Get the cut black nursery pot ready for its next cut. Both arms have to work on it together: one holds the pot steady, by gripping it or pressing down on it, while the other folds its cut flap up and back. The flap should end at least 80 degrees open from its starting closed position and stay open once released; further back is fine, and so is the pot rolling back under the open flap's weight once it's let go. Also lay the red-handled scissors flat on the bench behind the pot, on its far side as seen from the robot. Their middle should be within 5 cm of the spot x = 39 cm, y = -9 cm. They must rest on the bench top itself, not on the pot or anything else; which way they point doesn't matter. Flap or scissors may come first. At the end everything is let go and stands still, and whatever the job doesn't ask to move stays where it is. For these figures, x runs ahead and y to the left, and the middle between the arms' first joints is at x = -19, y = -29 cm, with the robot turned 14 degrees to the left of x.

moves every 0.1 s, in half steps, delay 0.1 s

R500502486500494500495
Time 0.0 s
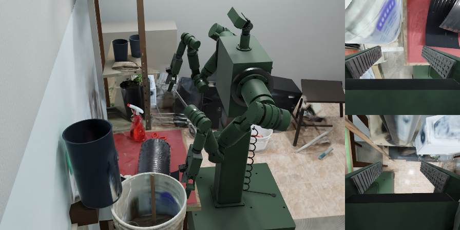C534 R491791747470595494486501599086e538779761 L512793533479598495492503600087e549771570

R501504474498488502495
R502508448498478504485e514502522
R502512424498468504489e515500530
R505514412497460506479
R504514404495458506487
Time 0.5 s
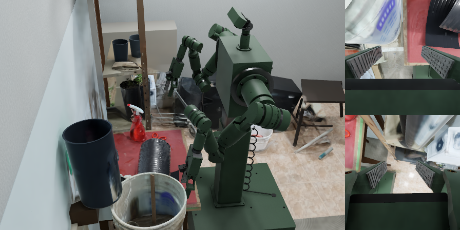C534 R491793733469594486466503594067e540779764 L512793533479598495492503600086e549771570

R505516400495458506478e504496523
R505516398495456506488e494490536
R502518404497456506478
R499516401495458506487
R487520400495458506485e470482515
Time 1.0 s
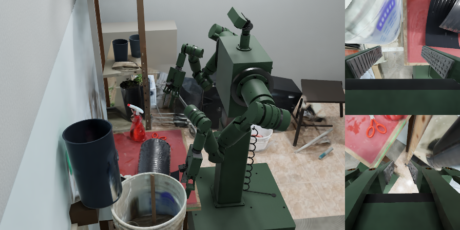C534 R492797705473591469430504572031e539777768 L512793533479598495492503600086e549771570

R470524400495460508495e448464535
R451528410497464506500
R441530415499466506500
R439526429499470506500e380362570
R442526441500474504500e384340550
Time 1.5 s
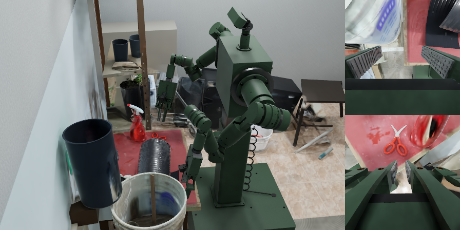C534 R482804678482588456409502542020e522762777 L512793533479598495492503600086e549771570

R453518465502484504500
R468512480502490504500
R487506489
R492500503
hold
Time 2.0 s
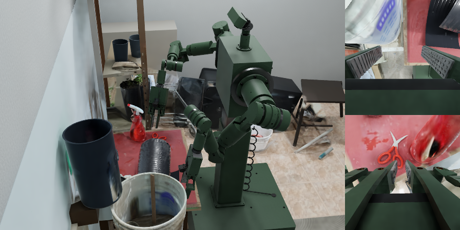C534 R474807670485587454405500531020e505736783 L512793533479598495492503600086e549771570

hold
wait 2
R498504496
R497508492
R494516485502498502500
R492522479502496504500
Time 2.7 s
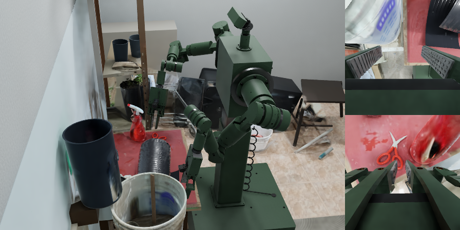C534 R473808669485587454405500531020e505736782 L512793533479598495492503600086e549771570

R492524479
R494526483502498502500
R497522490
R499516494
R498512496
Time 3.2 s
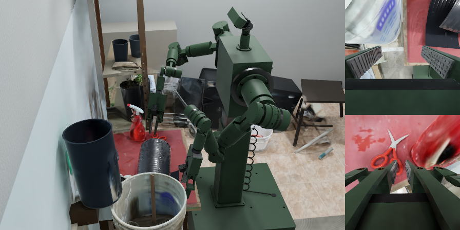C534 R471814665484587454404497529020e503737778 L512793533479598495492503600086e549771570

R500510496
R500506498
R500504498
R500502498500500500481
R500502500500500500481
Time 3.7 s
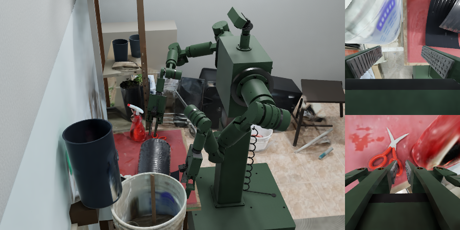C534 R471816664484587454404497529016e503738777 L512793533479598495492503600086e549771570

R500502500500500500489
R500500500500500500492
R500500500500500500493
R500500500500500500493
R500496500
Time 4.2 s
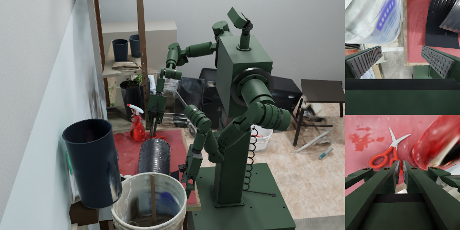C534 R471816664484587454404497529008e503738777 L512793533479598495492503600086e549771570

R500490500
R500478500
R500468500
R498474498
R498482498
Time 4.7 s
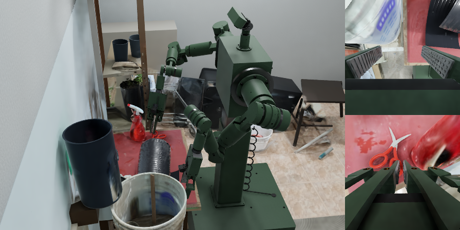C534 R471812664484588455404497528008e502736777 L512793533479598495492503600086e549771570

R500490500
hold
hold
hold
R498488498500506500493
R498476496500512500493
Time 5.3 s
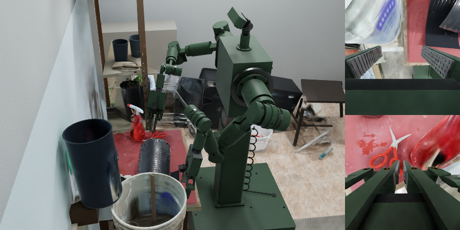C534 R471810664483588455405497530008e502735776 L512793533479598495492503600086e549771570

R497456490500522500493
R495440487500532500493e500530462
R497428475498536502493e498538439
R504428464498540500493
R501432456500542500493
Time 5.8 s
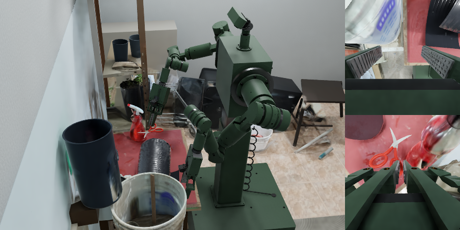C534 R470796661471588461417497555008e501738766 L512793533479598495492503600086e549771570

R497434449498542502493e495508383
R492440441498542502493e508516370
R493452433498542498493
R476460425500540500493
R460470421500538502493e533482365
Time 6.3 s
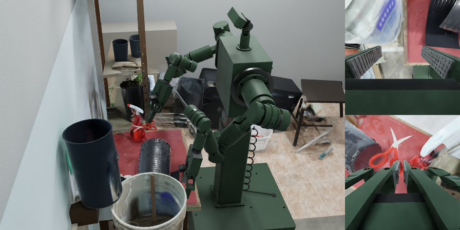C534 R467781647458588476446498584008e500735736 L512793533479598495492503600086e549771570

R443492430500532502493e543496382
R439514435500526498493
R428530454500518500493
R427544466500512500493
R431562483502508500493e535510453
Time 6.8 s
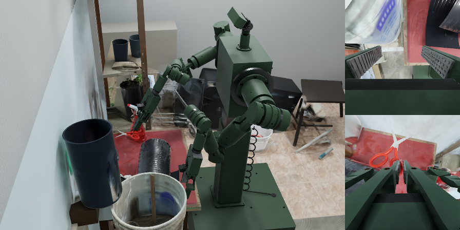C534 R450783630453587487469498595008e507731711 L512793533479598495492503600086e549771570

R441570488500504500493e534514461
R454582493
R462588498
R474580501
R486570502
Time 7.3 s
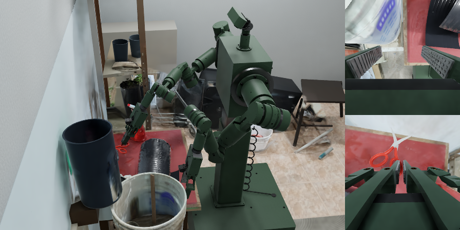C534 R435803628453587488472498596007e515734703 L512793533479598495492503600086e549771570

R494552501
R498538502
R500526502
R500520502
R500514500e509496487
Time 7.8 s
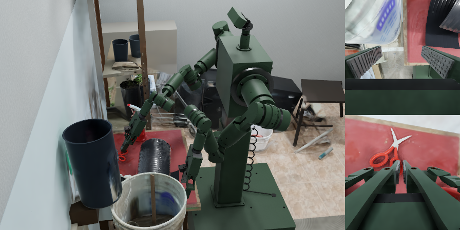C534 R434814628453587488472498596007e519736700 L512793533479598495492503600086e549771570

R500510500e509494489
R502506498e505492492
R502502500
hold
Re503492494
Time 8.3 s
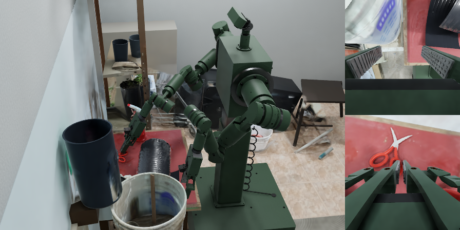C534 R433816628452587488472497596007e520736699 L512793533479598495492503600086e549771570

Re503492494
Re503492494
Re501492494
R502502500502500500514e507494491
R500502500500502500514e507494491
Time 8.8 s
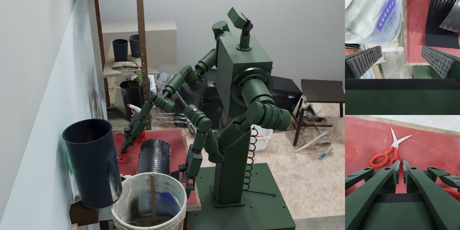C534 R433816628452587488472497596007e520736699 L512793533479598495492503600086e549771570

R502502500500502498513
R502500500500500500505
Re498502504
hold
hold
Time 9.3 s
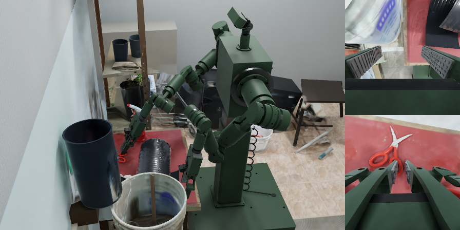C534 R434816628452587489472497596019e520737699 L512793533479598495492503600086e549771570

R502488500 L500502502500506500460
R504476502 L500504504502510502460
R510460501500498500500 L499506508504520504460
R516446500500496500500 L497510512503530506460e505500511
R533426491496482504508 L497512514503534506462e507500513
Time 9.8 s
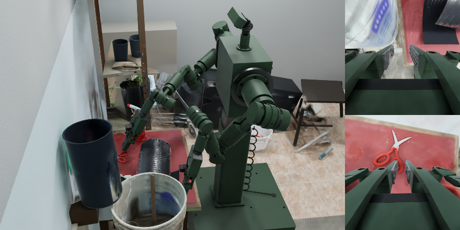C534 R436810628453587489471497596019e517737702 L512794534476597499504502600031e550772569

R548412485493470505508e462532572 L498512518505536507475
R554408486491466505512 L496512516505538507493
R556406484491464507509 L496512516505538507500
R556408482491464507513 L498512516505538507500
R558408482491464507509e500518516 L499514514503538508500e502500500
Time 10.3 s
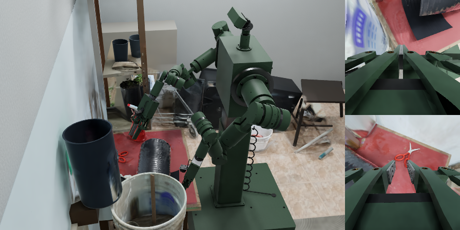C534 R450786624455584470444500583031e510742716 L510797539472595513539499592000e552773569

R566436481491460507514e515536514 L499514514503538508500e500498502
R579468474489458505510 L496512518505538507500
R581490479491460505515 L496512516507538507500
R581500479491460507511 L496512516507538509500
R573502480491464507514 L496508518514522520500
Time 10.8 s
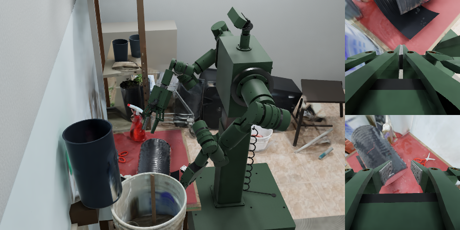C534 R471775617467579448416501555048e511750722 L510801543472592528570499571000e553774567

R566502483491468505509 L496504518523506527500
R545502491494478503508e486500537 L498502516527498527500e508494523
R526502497498486502505e476486534 L496500516527494527500e503492525
R506498501500494504500 L494498517527492527500
R498496502 L496500516527492527500
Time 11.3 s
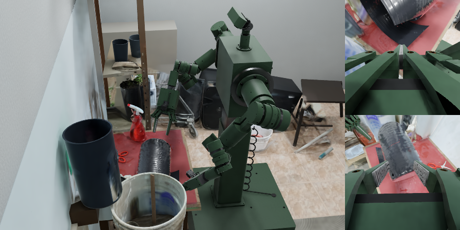C534 R485776613478575438406500534060e510752730 L508801548453574548573502569000e556774570

R496498502e487486513 L497500514529492527500
R496498502e482482514 L497500514529492527500
R494496503 L497498514527492527500
R496496502 L499498514527492527500
L499500512525494525500
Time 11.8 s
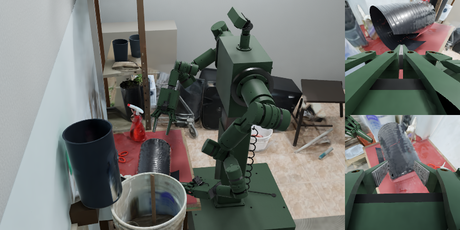C534 R485776614477574437406499534060e508751732 L507801552433544560567501574000e559774573

L499500512524494523500
Re487484511 L499500508516496516500
Re487484509 L500502504511498511500
L500500502505498507500e514506501
Le510504503
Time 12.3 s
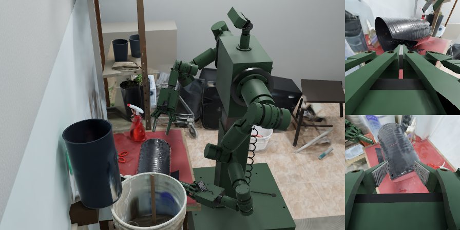C534 R484776614477574437406499534060e507749733 L506801554425522563564500577000e563776573

hold
hold
hold
hold
hold
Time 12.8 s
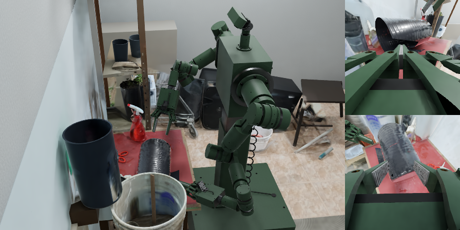C534 R484776614477574437406499534060e507749733 L507801555425522562564500577000e564776573

hold
R497502494
R491504487
R481508472
R472512461
R470518457
R470520457500500498500
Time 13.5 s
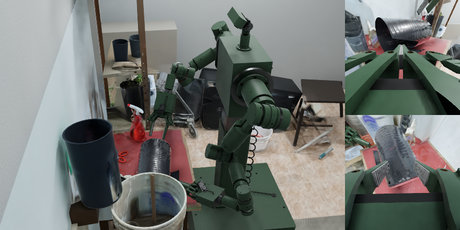C534 R480778607477574437406500534060e507747729 L507801555425522562564500577000e564776573

R483524472
R494526485
R497522494
R498518496e493494507
R498514496e491490507
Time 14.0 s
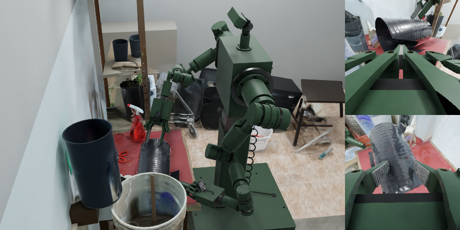C534 R476784601478574437406501534060e508746725 L507801555425522562564500577000e564776573

R496510500
R500504500
R500502502
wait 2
L496502504
L491506507
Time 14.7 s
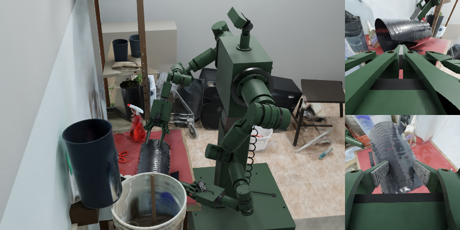C534 R476785600477574437406501534061e507745726 L506801555425522562564500577000e564776574

L482508514498496500500
L478512520
L473514525500496500500
L469516527500494500500
L467512529500494500500
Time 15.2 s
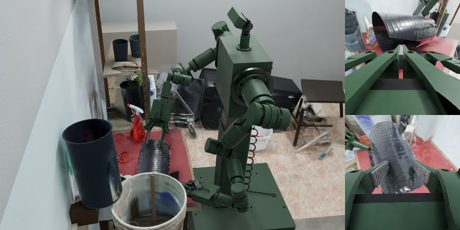C534 R476785600477574437406501534061e507745726 L501804559423523559561500579000e563773580

L467508529
L465504528
L463502528
L468488521
L472476515
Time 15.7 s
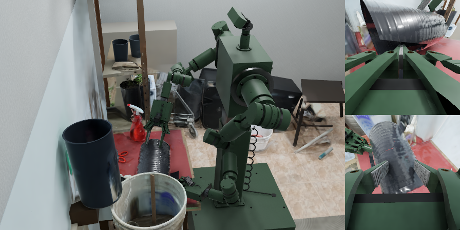C534 R476785600477574437406501534061e507745726 L491805566422523558559500581000e561768588

L479466506
L486458500
L494456495502498502500
L501454492504498504500
L501454490505500509500e477494489
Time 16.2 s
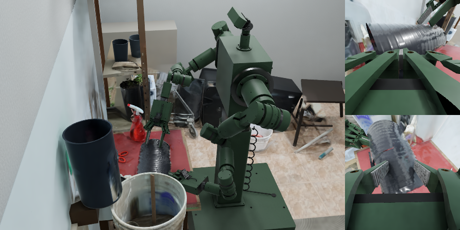C534 R476785600477574437406501534061e507745726 L488795567421522557559499581000e557765590

L497456490507500511500e477494486
L491456493507500511500
L486456499507500511500
L480458502507500511500
L475460503507500511500
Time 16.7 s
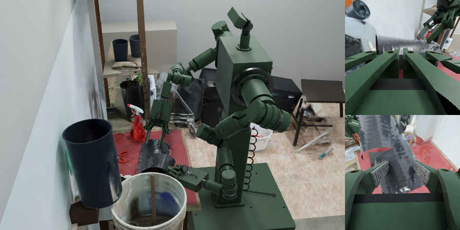C534 R476785600477574437406501534061e507745726 L486784566420510559559500581000e553763588

L471464505507500511500
L467470509507500511500
L464476512509500511500
L462478514507500511500
L460484516507500511500e483482506
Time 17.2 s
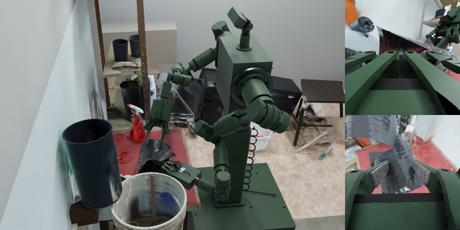C534 R476785600477574437406501534061e507745726 L477776568419498559559499581000e550761588

L460490518507500511500e485484504
L464496516507500509500
L470500515505500509500
L479502510503500506500
L487502507
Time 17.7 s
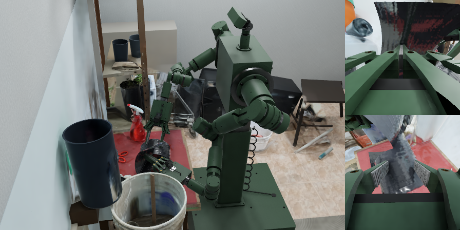C534 R476785600477574437406501534061e507745726 L468774572420488558559499581000e548758590

L494500503
hold
hold
hold
L506502497
L513502491
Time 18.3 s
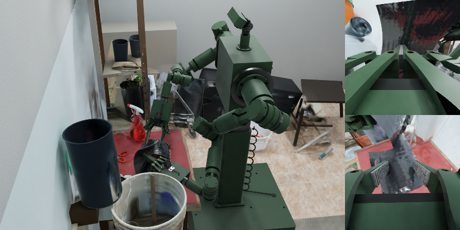C534 R476785600477574437406501534061e507745726 L467774572420487558559500581000e548758590

R500494500 L526506481
R500486500 L537508472
R500474502 L546512463500500500514
R502464502 L555514458500500500514
R508456523 L550512461500500500532
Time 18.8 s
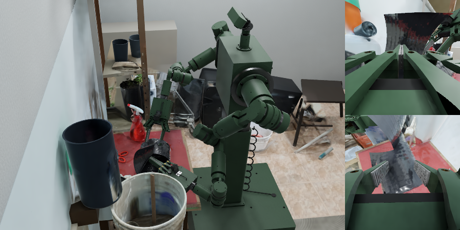C534 R476781601477575437406500534061e506744726 L476776566420487559559500581005e549762585

R515452544 L542510466500500500523
R525460571 L529508477500500498521e498508480
R532470592 L518506486500498498510e495502487
R533486600 L507500493500498500506
R535494602e516546572
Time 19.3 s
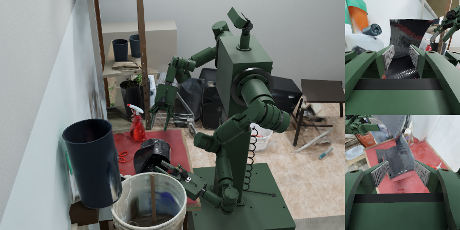C534 R483771618477575437406500534062e504745737 L485778559420487558559500581037e550766579

R534498596e519544564
R531498584
R520498558
R512500538
R506500517
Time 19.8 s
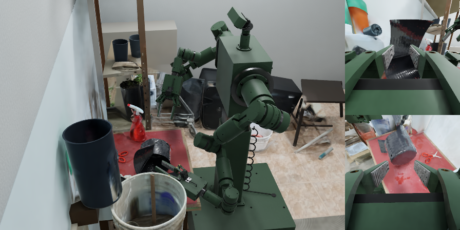C534 R490770639477574437406500534062e507752752 L485778559420487558559500581037e550766579

hold
hold
hold
hold
hold
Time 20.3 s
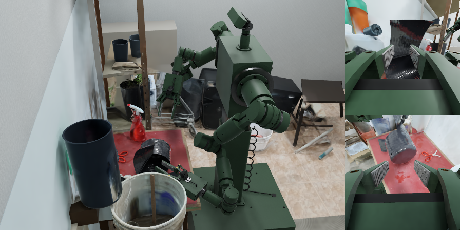C534 R491770641477574437406500534062e507753753 L485778559420487558559500581037e550766579

hold
hold
hold
hold
hold
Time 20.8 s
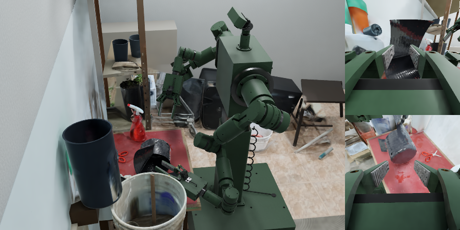C534 R491770641477574437406500534062e507753753 L485778559420487558559500581037e550766579

hold
hold
hold
hold
hold
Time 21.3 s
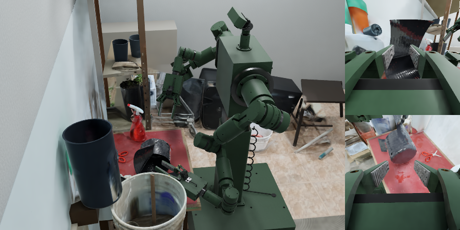C534 R491770641477574437406500534062e507753753 L485778559420487558559500581037e550766579

done
